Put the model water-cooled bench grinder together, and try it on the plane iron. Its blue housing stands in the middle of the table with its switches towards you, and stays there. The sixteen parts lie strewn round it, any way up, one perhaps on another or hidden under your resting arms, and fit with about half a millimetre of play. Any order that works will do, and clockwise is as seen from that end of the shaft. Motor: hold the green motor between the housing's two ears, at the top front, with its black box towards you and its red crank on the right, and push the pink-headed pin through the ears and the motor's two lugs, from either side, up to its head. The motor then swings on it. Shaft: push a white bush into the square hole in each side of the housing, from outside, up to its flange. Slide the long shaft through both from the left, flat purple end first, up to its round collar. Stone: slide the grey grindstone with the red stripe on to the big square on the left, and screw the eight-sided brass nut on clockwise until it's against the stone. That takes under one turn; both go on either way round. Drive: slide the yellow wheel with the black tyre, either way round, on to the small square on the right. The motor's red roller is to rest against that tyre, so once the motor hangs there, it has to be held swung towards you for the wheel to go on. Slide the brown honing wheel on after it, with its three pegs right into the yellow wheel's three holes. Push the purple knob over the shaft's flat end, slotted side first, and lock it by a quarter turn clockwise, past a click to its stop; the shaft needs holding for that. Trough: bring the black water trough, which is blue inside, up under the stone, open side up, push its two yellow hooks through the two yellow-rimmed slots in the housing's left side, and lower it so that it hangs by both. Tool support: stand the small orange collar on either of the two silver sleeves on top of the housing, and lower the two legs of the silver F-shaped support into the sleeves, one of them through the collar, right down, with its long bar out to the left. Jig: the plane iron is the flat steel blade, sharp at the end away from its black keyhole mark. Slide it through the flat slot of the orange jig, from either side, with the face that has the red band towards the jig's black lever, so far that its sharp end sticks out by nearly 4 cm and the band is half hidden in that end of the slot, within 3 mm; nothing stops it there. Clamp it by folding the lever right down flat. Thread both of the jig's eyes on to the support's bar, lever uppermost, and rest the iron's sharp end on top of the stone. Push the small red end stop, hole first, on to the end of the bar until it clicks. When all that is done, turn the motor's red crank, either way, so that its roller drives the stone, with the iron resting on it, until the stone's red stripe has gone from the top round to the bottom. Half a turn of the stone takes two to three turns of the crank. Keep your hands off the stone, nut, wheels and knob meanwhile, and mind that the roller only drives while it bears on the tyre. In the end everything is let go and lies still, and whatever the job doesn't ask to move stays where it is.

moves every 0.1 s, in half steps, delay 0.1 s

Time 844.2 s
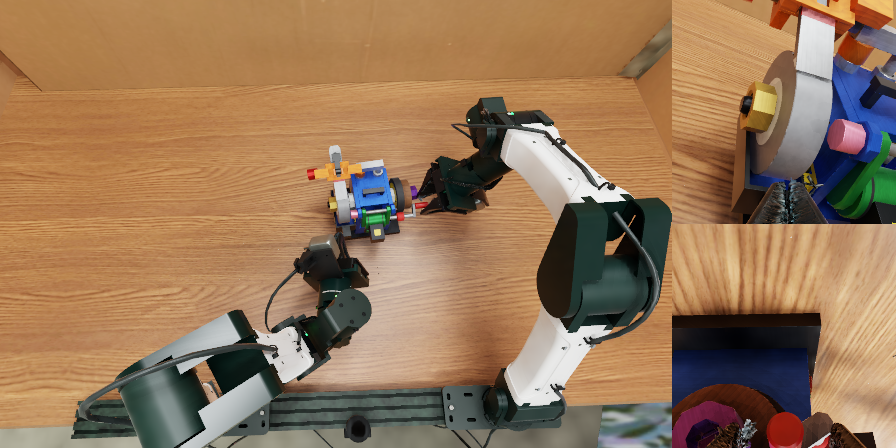C568 R543675328448585493512499401028 L501670311507521598591459502000

R509506503503498492500
R509506503503498492500
R509506503503498492500
R510506501503498492500
R510506501503498492500
R510506501503498492500
R510506501501500492500
R508504501501500492500
R508504503502500494500
R506504502502500494500
R508504503502500494500
R508504501502500494500
R508504501502500494500
R508504501500500494500
R508504501500500494500
R508504503502500494500
R506504502502500494500
R514496503502500494500
R522486503502502494500
R526478505502502494500
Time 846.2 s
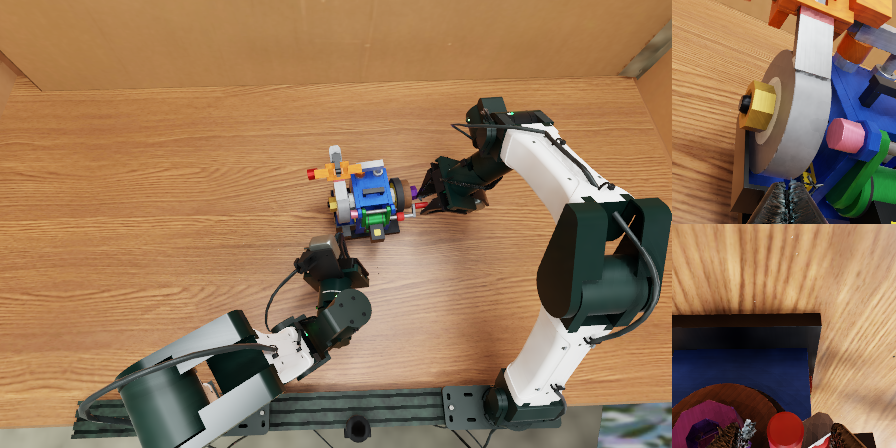C568 R543676328448585493512499401028 L502670311508521597591459502000

R526470505502500494500
R536454506502502494500
R542444506
R546438501
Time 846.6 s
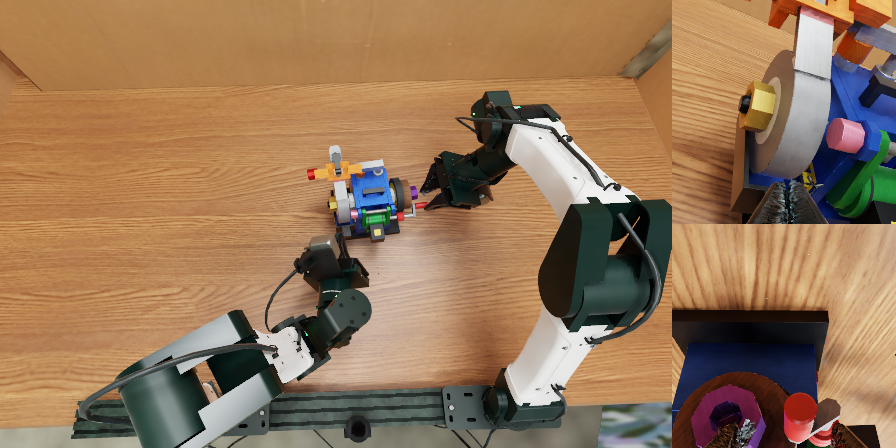C568 R544673330449586494513501401029 L502670311508521597591459502000

R546438497
R534456495
R524474491
R517488487496498494500
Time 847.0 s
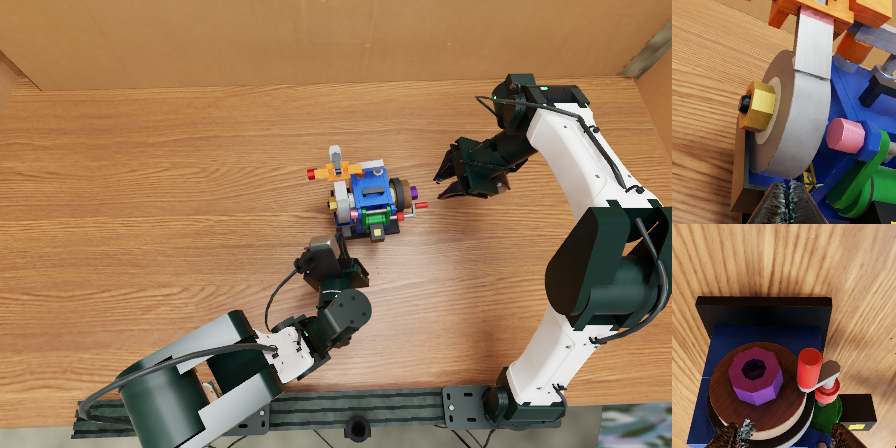C568 R549665332449586496512502401029 L502670311508521597591459502000

R516488484495500496500
R515490486495500496500
R515490486493502496500
R513492492
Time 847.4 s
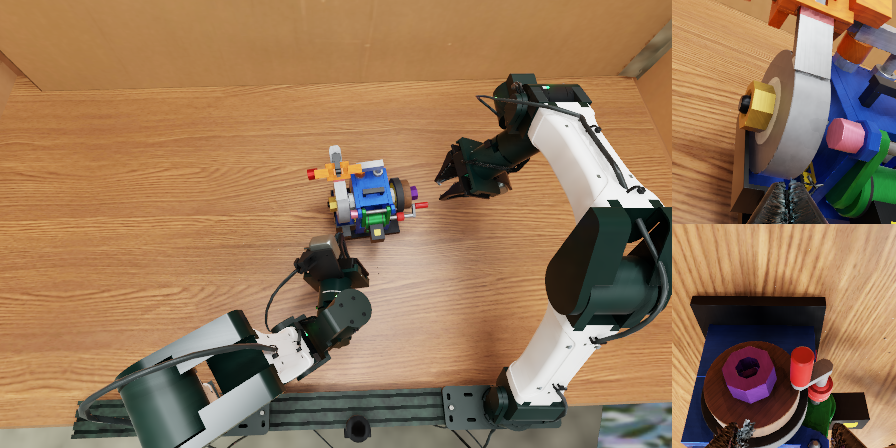C568 R550664331449586494513501401029 L502670311508521597591459502000

R508494496
R504496495
R501496496
R501496498
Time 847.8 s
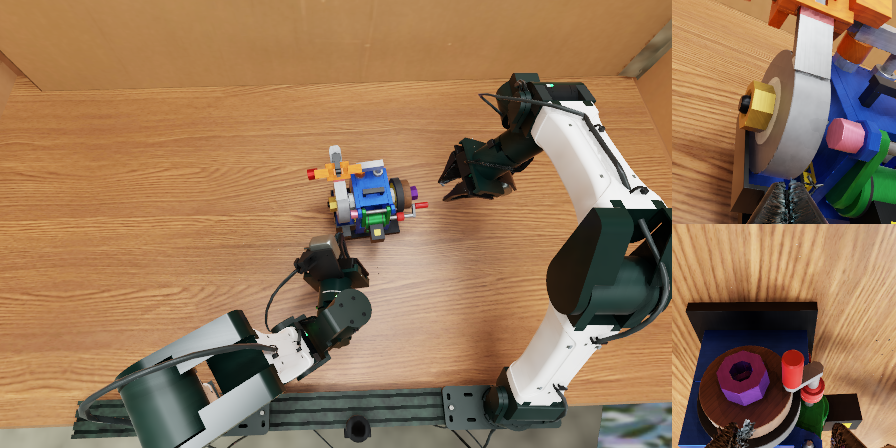C568 R551664330451587493512500401029 L502670311508521597591459502000

R500496500
R500496500
R500496500
hold
R500496500
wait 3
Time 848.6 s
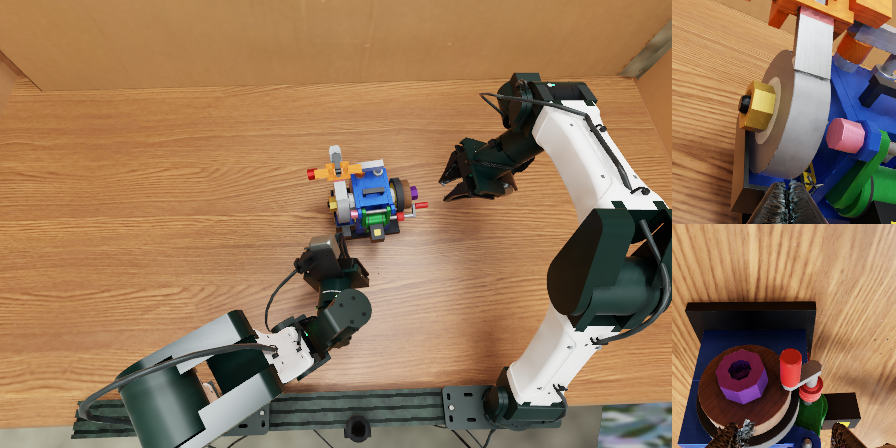C568 R551663330451587494512500401029 L502670311508521597591459502000

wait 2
R506488502500500500540 L501498485498500499540
R512478502500500500540 L501496473498500499540
R511482504502500501539 L500492477501500496540
R511486504502498501521 L489494477501496496540
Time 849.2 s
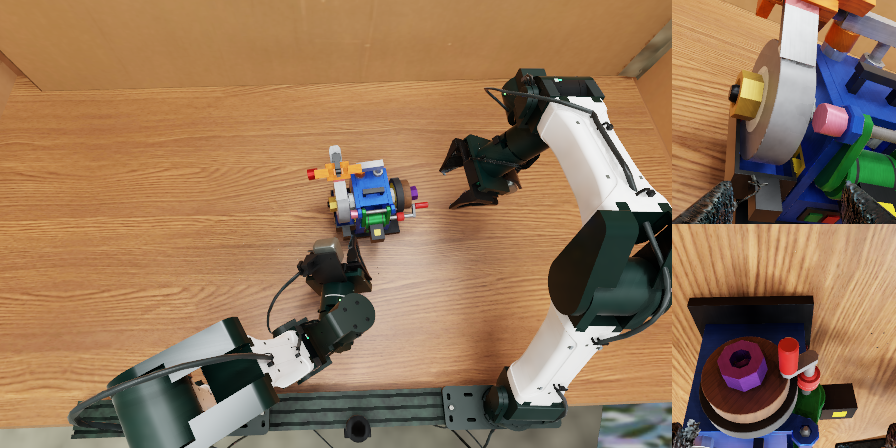C568 R553661330451587494511499401074 L504669309510522597591459499044

R510486501500498500510 L481504476500494500540
R509484503 L477504473500494500521
R507494504 L475508481499492502506
R506498502 L474510483499492504500
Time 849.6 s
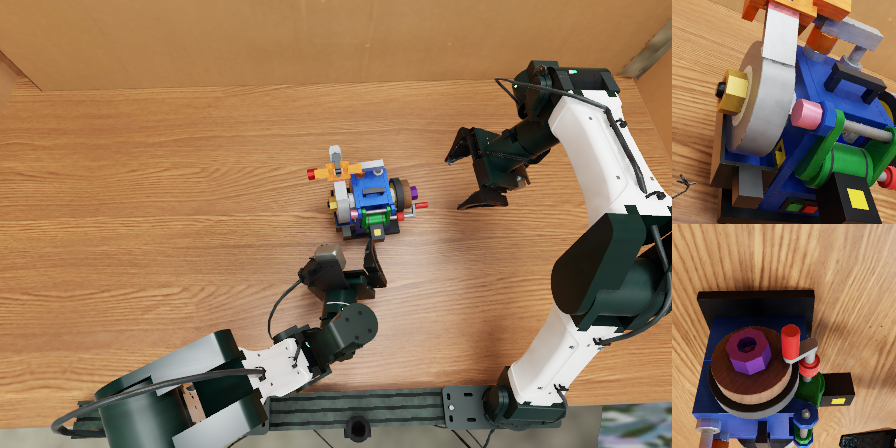C568 R554657330451587495511500401089 L505667305512521597591458498089

R508498503 L476510483499492504500
R508496503 L477508480499494502500
R509498503 L476508479499494502500
R508502503 L475510481499494502500
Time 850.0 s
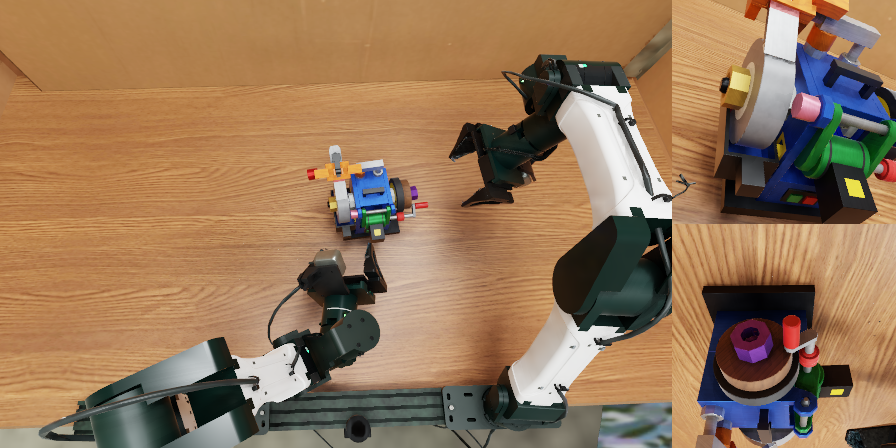C568 R555654330451587495511501401089 L504667303511521597591458498089

R506510502 L477510488499492502500
R503516503 L477512492499492504500
R501518503 L478512497499494504500
R501518503 L480510497499494502500
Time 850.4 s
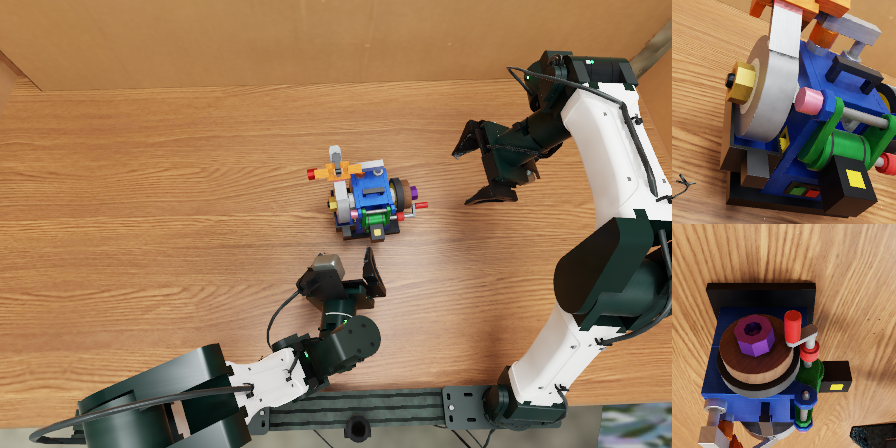C568 R556652331451587496511502401089 L504667302511521597591458499089

R501518503 L480510497
R502518501 L480510497
R502518501 L484510499
R500516500 L488506498
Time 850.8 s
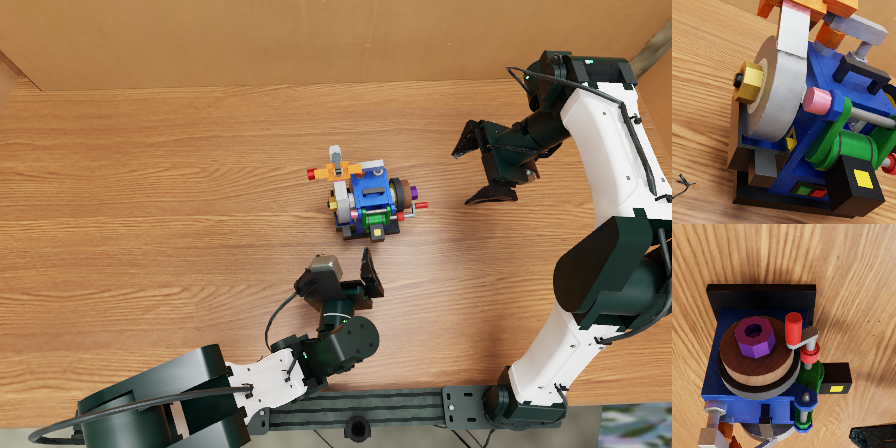C568 R556653331451587495512502401089 L503667301510521597591458500089

R500508500 L494504500
R500504500 L496502501
hold
hold
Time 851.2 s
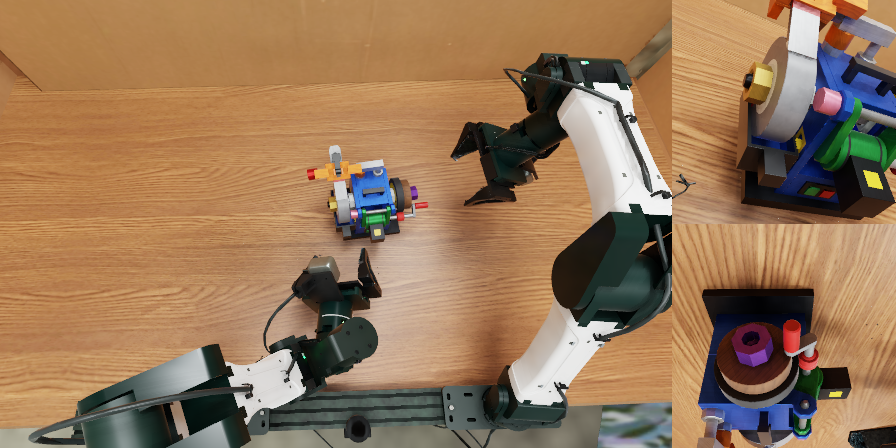C568 R556654331451587494512500401089 L502668301508521597591459501089

hold
hold
hold
hold
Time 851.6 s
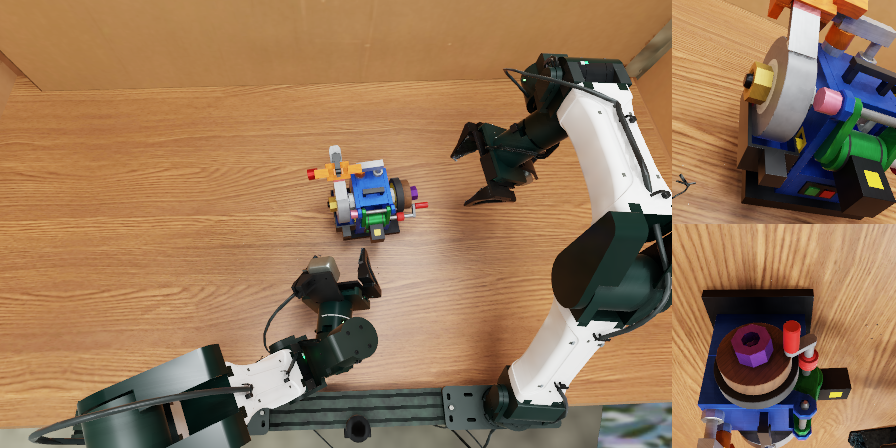C568 R556654331451587494512500401089 L501668301508521597591459501089

hold
hold
hold
hold
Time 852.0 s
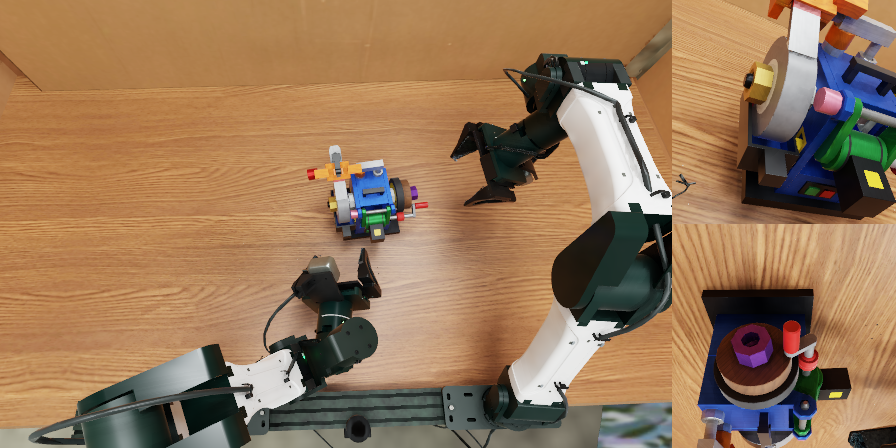C568 R556654331451587494512500401089 L501668301508521597591459501089

hold
hold
hold
hold
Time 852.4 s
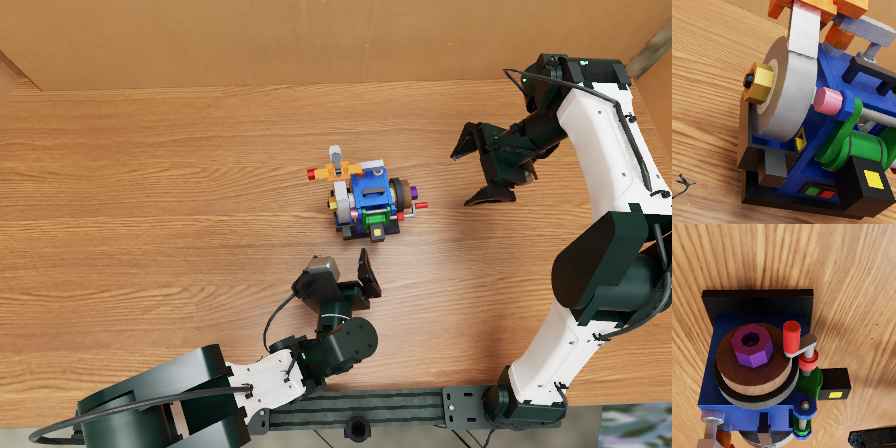C568 R556654331451587494512500401089 L501668301508521597591459501089

done
